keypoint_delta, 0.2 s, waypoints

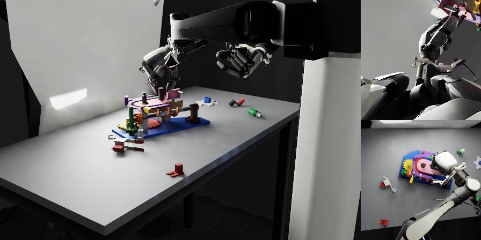R 145 260 1519, -100 -7 1, -4 40 -92, 30, tips -12 -100 80, -12 -44 85, -23 -74 14, -41 -74 7, -58 -73 -5. L -65 366 1475, 9 100 -1, -98 9 16, 25, tips 13 -97 78, 13 -46 77, 18 -72 14, 35 -73 4, 53 -71 -3. Camera 492, 0 31 95, 100 0 0

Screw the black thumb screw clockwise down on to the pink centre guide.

R500500499500498505499503496t500502500i500499500 L500498499496501495509500503t500500500i500499500m500500500r500500500
